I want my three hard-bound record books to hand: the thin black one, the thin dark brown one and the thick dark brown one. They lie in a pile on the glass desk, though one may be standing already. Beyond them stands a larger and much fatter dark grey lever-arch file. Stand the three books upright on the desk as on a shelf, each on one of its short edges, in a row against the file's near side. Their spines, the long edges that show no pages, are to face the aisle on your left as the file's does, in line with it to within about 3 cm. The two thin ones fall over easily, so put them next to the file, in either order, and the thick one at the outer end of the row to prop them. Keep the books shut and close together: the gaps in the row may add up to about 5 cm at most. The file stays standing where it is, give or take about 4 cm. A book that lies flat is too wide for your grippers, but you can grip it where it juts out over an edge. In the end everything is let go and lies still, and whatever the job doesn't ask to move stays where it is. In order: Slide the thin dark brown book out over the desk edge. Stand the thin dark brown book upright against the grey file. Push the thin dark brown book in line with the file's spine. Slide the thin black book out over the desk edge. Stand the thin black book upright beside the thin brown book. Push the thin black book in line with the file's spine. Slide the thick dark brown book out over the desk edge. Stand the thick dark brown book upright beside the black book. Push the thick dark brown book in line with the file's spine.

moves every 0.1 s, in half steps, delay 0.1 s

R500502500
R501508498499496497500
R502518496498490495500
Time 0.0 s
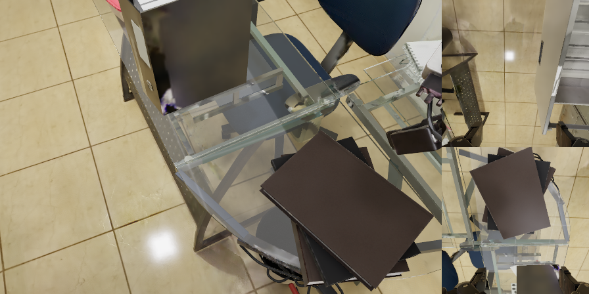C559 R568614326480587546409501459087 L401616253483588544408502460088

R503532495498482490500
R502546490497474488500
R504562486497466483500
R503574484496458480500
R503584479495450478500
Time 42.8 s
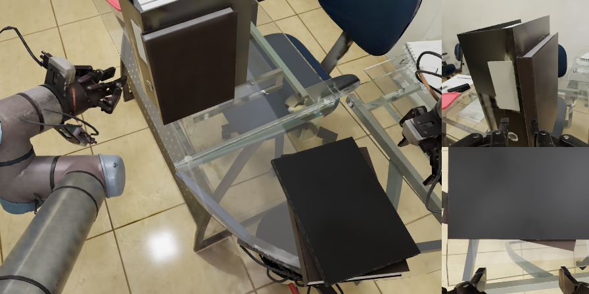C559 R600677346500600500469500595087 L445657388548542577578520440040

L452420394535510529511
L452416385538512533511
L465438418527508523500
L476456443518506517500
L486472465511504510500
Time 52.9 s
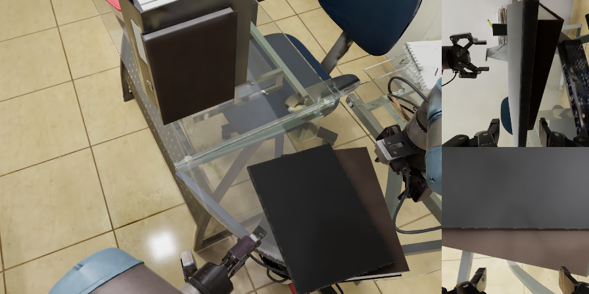C559 R591690344500600500469500595087 L523701318568512572487599496051

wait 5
L509500509
L520500514
L530502521
L534502522
L536502523
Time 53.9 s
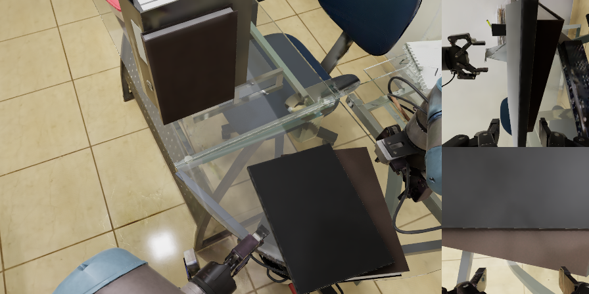C559 R591690344500600500469500595087 L525702319568512572487599496051

L537502524
L539504525
L541504526
L543504526
L543504526
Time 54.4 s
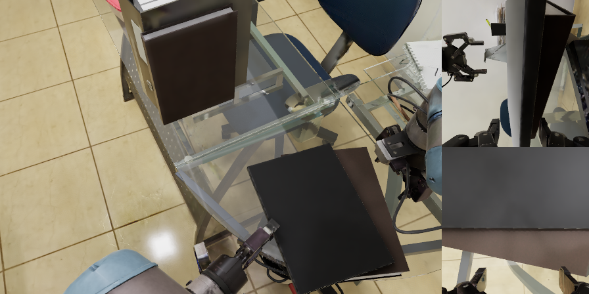C559 R591690344500600500469500595087 L531702323568512572487599496051

L545502527
L541502526
L530500521500502500460
L520498514500502500460
L512490508500500500460
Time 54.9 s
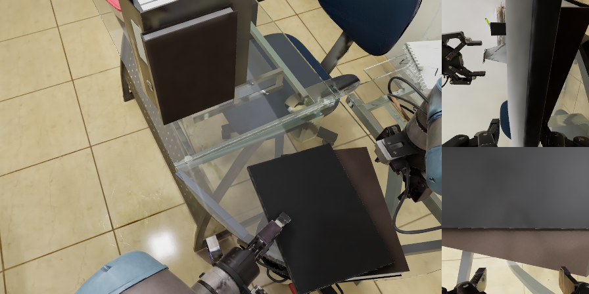C559 R591690344500600500469500595087 L536703327569512572487599496051

L507486503
L505478503500500500462
L504470502501500498478
L504462502500500500480
L504456502501500498481
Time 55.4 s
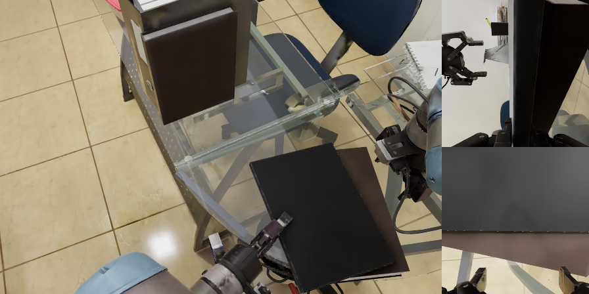C559 R591690344500600500469500595087 L537701327569513572486599496018

L502434501500500500481
L502414501
L502424501
L500442500
L500462500
